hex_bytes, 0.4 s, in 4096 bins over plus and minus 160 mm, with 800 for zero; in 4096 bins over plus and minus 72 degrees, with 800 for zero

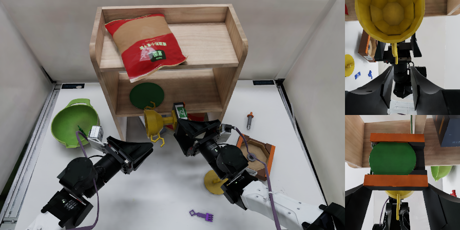R 37 584 350, -54 -3 84, -10 99 -3, 78. L -63 564 272, 64 5 76, 9 -100 -1, 27. Camera 831, 1 83 56, 100 -2 0

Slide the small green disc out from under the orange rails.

8008008008008008009477FA7F68008048017FDB08
